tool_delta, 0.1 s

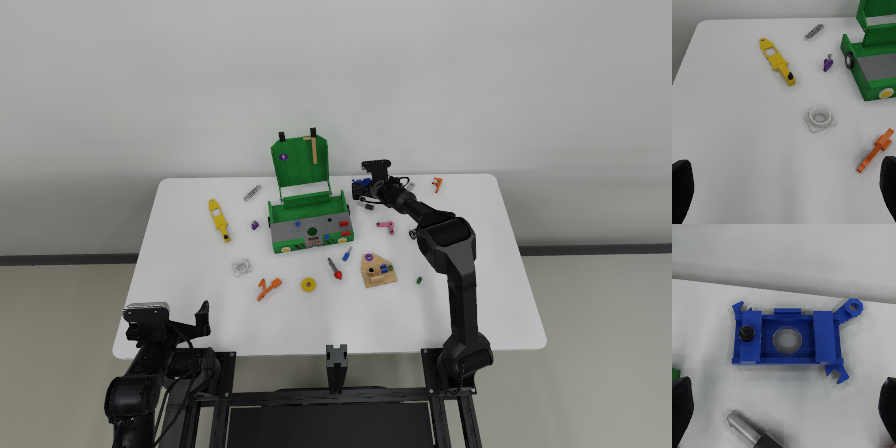R 124 914 664, -9 77 63, 99 0 14, 100. L -331 741 218, -7 58 82, 100 3 6, 100. Camera 991, 1 87 50, 100 -1 0

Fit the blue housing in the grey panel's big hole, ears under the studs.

R497503533500500499500
